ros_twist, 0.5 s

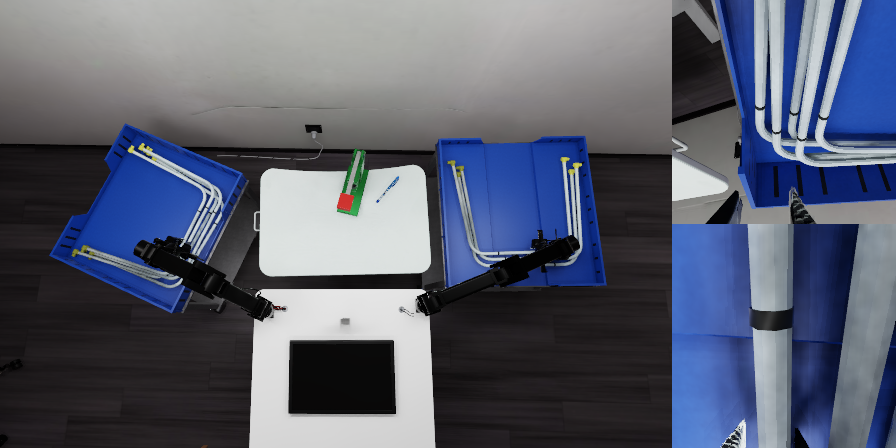R 209 -805 -15, 12 -2 -99, -99 -1 -12, 24. L 267 610 154, 45 -15 -88, 43 90 7, 24. Camera 6 3 1712, 20 1 -98, -3 -100 -2

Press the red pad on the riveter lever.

right_twist: {linear: {x: 0.003, y: 0.000, z: 0.004}, angular: {x: -0.04, y: 0.05, z: 0.00}}
right_gripper: {position: 0.025}
left_twist: {linear: {x: 0.000, y: 0.000, z: 0.000}, angular: {x: 0.00, y: 0.00, z: 0.00}}
left_gripper: {position: 0.025}
